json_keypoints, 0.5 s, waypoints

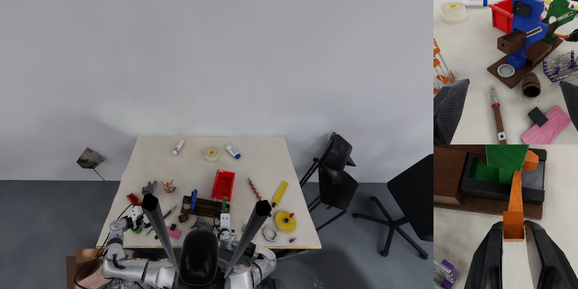R 271 -73 40, 73 5 -68, 5 -100 -2, 16. L 256 274 169, 58 -75 -32, -79 -61 1, 81. Camera -49 -47 1061, 65 3 -76, 6 -100 1
{"right": {"points": [183.7, -79.5, 121.8, 270.2, -55.4, 40.2, 272.0, -90.9, 39.4]}, "left": {"points": [187.1, 364.0, 207.2, 216.0, 242.8, 169.1, 296.4, 304.6, 168.4]}}

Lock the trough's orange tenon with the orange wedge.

{"right": {"points": [186.2, -78.4, 119.6, 272.5, -61.8, 37.3, 273.5, -81.8, 36.8]}, "left": {"points": [186.8, 364.0, 206.6, 215.6, 242.6, 168.6, 296.7, 305.3, 167.9]}}
